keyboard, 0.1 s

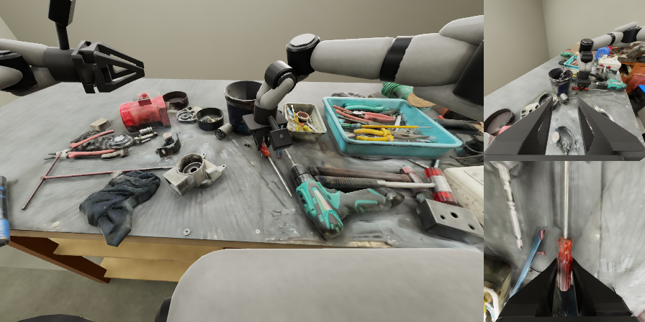R 59 349 405, 1 100 1, -95 1 -31, 23. L -217 140 406, 91 17 37, 38 0 -93, 40. Base. Camera 365, 0 71 70, 100 0 0

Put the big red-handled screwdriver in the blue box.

R> a1 x23
